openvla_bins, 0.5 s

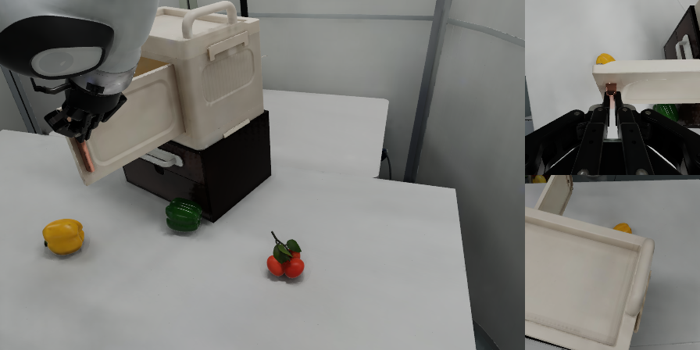R -306 -70 671, -48 44 76, 60 -47 65, 9. Camera 662, -5 -83 -56

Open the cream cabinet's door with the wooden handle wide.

157 102 82 129 128 128 177
